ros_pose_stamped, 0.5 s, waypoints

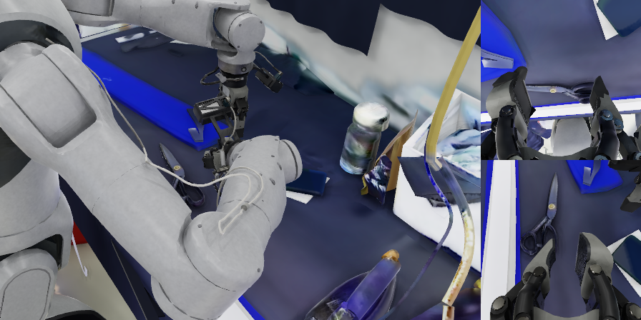R 348 -119 140, 17 85 -49, 98 -19 1, 24. L 465 -27 108, -7 0 -100, -21 -98 1, 67. Camera -190 -849 865, 50 60 -63, 77 -63 1
right_pose: {position: {x: 0.3481, y: -0.1190, z: 0.1403}, orientation: {x: -0.666, y: -0.551, z: -0.391, w: 0.315}}
right_gripper: {position: 0.0241}
left_pose: {position: {x: 0.4653, y: -0.0268, z: 0.1082}, orientation: {x: 0.994, y: -0.104, z: -0.037, w: 0.003}}
left_gripper: {position: 0.0669}

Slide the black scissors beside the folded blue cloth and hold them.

right_pose: {position: {x: 0.3475, y: -0.1049, z: 0.1141}, orientation: {x: -0.670, y: -0.580, z: -0.353, w: 0.299}}
right_gripper: {position: 0.0237}
left_pose: {position: {x: 0.4249, y: 0.0401, z: 0.1067}, orientation: {x: 0.986, y: 0.115, z: -0.116, w: -0.023}}
left_gripper: {position: 0.0499}
